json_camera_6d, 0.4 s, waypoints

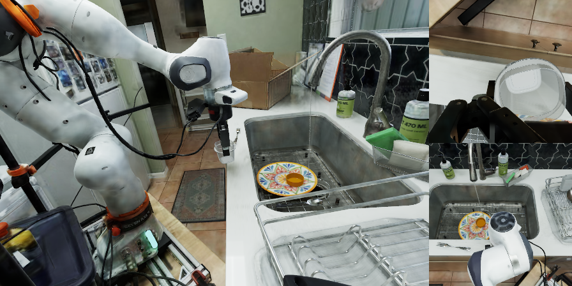R 36 21 721, 13 89 44, -6 -43 90, 75. Camera 659, -14 -89 -43
{"arm": {"position": [0.036, 0.021, 0.721], "rotation": [-0.989, 0.147, 0.003, -0.061, -0.431, 0.900], "gripper": 0.075}}

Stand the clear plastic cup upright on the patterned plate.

{"arm": {"position": [0.138, -0.040, 0.810], "rotation": [-0.883, 0.309, -0.353, -0.448, -0.332, 0.830], "gripper": 0.034}}
